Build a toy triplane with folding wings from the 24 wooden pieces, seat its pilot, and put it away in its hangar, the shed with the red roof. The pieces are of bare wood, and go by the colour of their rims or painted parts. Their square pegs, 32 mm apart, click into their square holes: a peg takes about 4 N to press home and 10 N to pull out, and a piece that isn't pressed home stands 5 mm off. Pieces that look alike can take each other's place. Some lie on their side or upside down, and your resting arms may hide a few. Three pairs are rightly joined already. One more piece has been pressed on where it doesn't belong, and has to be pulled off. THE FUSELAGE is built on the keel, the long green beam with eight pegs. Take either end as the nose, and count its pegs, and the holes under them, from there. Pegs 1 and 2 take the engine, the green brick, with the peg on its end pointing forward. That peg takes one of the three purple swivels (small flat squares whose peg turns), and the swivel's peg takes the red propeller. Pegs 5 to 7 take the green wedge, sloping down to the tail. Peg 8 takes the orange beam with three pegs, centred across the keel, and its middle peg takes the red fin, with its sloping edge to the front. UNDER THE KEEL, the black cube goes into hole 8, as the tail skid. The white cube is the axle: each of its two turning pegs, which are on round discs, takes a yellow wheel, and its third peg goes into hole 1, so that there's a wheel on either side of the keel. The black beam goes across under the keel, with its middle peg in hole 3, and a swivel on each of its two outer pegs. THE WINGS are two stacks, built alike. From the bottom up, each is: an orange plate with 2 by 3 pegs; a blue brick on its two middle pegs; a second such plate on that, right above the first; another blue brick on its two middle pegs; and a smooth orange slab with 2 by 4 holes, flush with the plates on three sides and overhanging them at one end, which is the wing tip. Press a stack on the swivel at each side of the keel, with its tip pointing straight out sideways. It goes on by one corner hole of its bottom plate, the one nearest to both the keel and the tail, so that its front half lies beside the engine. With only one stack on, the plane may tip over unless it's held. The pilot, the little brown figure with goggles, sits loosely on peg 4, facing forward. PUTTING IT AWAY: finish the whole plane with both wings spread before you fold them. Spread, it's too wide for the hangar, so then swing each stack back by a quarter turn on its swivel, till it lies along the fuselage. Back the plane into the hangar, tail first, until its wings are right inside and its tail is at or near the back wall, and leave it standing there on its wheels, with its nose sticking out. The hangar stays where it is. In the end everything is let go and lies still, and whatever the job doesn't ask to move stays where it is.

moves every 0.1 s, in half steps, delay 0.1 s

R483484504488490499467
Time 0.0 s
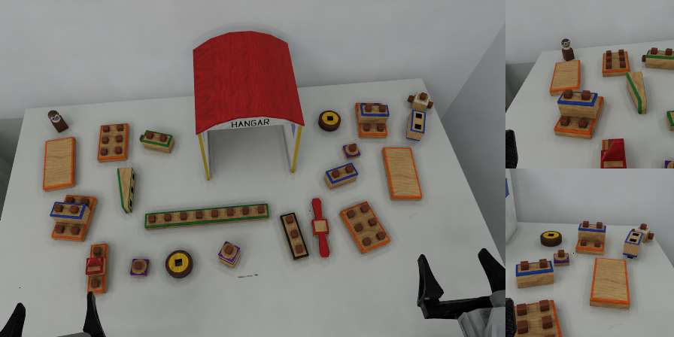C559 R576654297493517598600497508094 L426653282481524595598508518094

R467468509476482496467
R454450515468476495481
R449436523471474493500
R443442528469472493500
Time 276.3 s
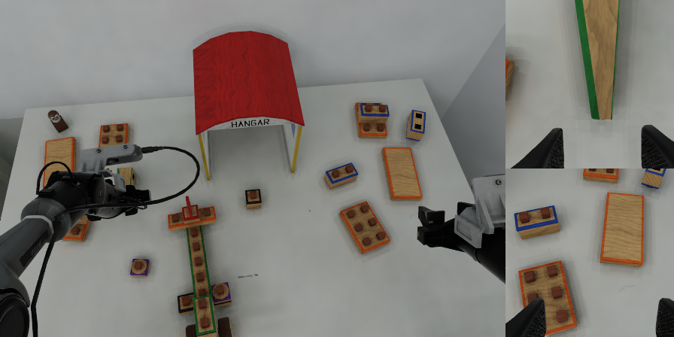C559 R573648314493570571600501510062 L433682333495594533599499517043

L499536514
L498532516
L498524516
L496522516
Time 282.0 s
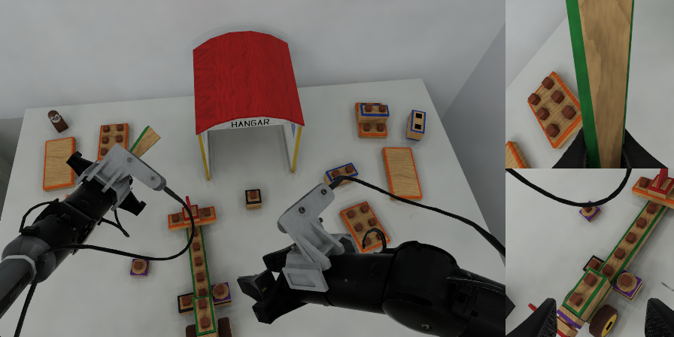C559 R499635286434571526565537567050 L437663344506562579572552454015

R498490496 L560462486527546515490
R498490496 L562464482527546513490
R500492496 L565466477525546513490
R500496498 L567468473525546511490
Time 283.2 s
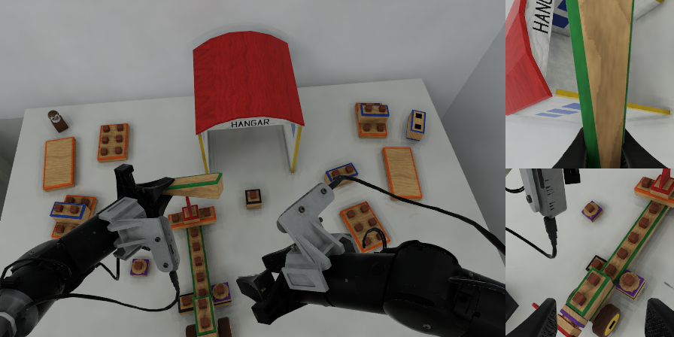C559 R498634285434571525565537567050 L464649327553540575511584447015

L562492426514544499490
L560494424512544497490
L544496446507530495490
L540500446505528492490
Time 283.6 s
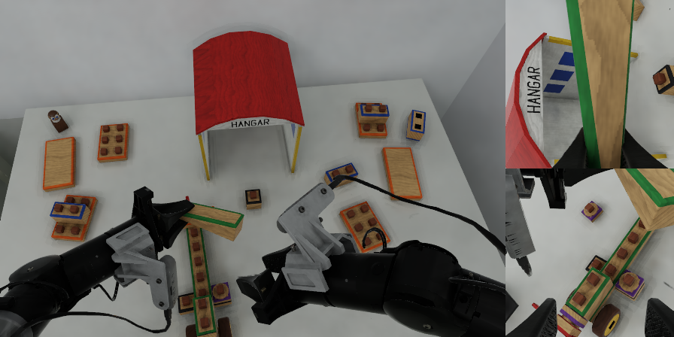C559 R498634285434571525565537567050 L473647315569536563493589455015

L536500447503526492490
L536500445503528490490
L526502465499518490490
L521502470497514488490
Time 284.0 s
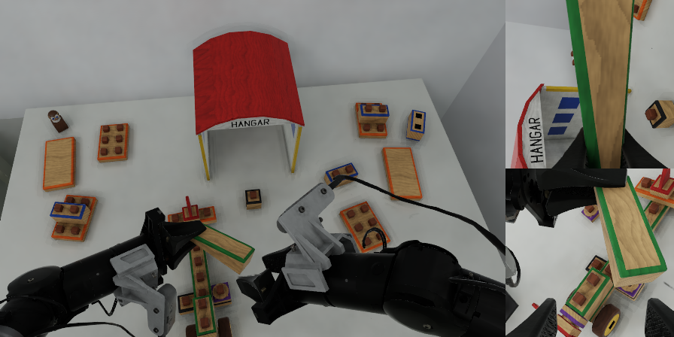C559 R498634285434571525565537567050 L477647307577535553484591463015

L519502474495512487490
L519502474495512487490
L517502476493510487490
L514502481493508487490
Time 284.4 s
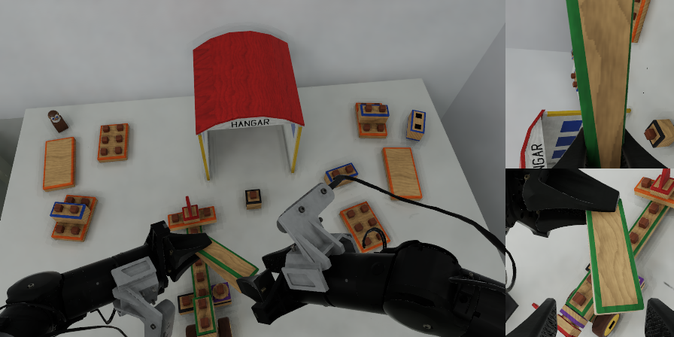C559 R498634285434571525565537567050 L480647302581535547480592467015

L514500483491506487490
L514500485491506487490
L514502485491504487490
L513502487491504487490
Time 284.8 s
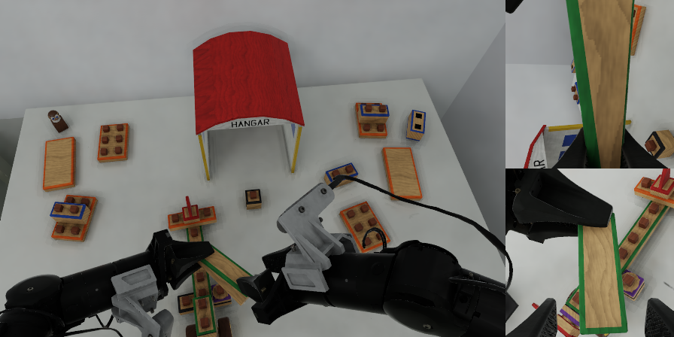C559 R498634285434571525565537567050 L481646299583535543477593470015

L513502493490502485490
L510500497490500485490
L510500499490498485490
L510502501490498485490
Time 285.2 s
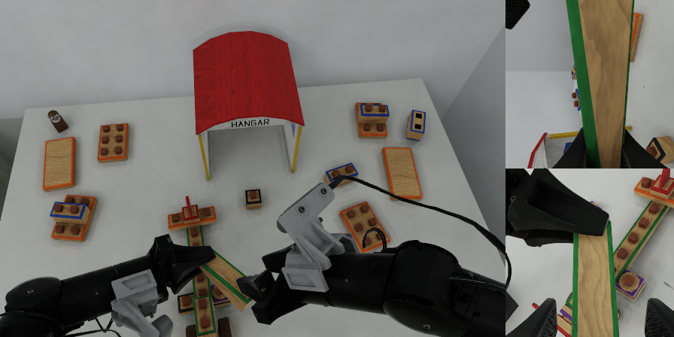C559 R498634285434571525565537567050 L481646297584534541476593471015

L510502503487498487490
L508502503488498485490
L508502505489496487490
L506502505491496491490
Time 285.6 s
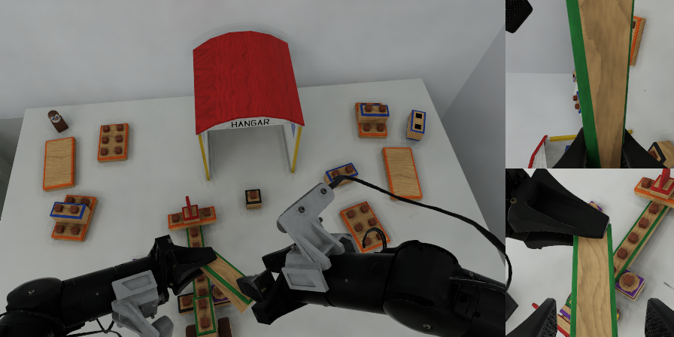C559 R498634285434571525565537567050 L482647297585533541479593469015

L502500504494498495490
hold
hold
hold
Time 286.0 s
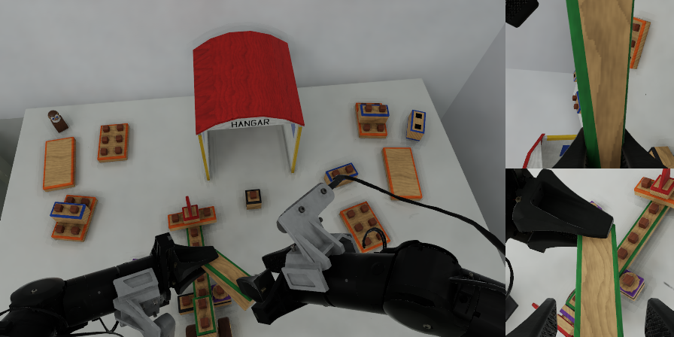C559 R498634285434571525565537567050 L482647297586532541482592466015

hold
R483518504500500502511
R471532509500500502511
R463540512500500502507
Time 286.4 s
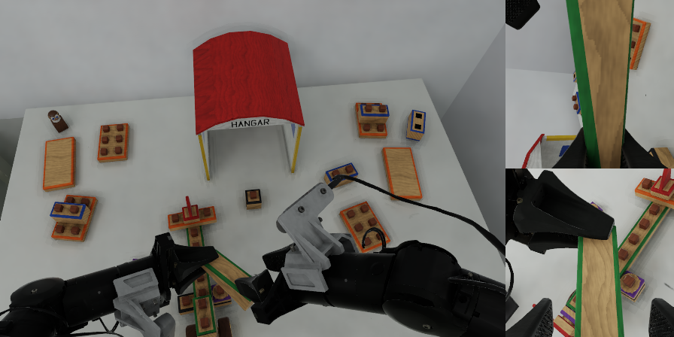C559 R497634286433570526564537567057 L482647297586532541482592466015

R469542511
R473536509
R477532508
R479528506
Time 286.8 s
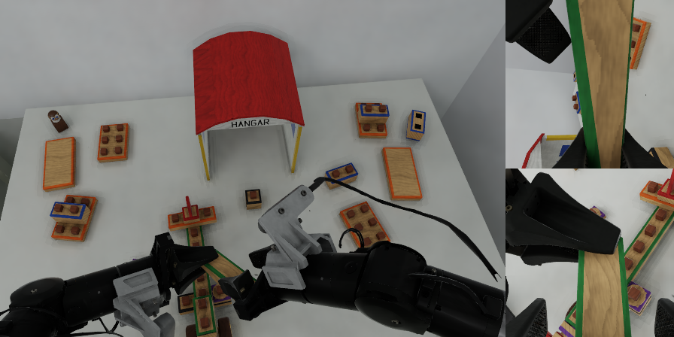C559 R492639287433570526564537567060 L482647297586532541482592466015

R483526504
R485524505
R492520503
R492520503
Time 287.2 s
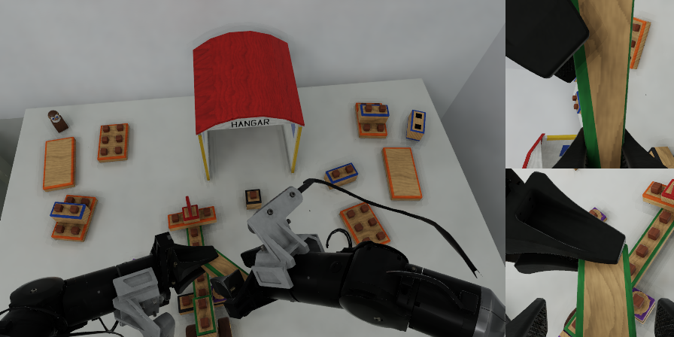C559 R490642288433570526564537567060 L482647297586532541482592466015

R490520503
R490520503
R494516501
R498510500
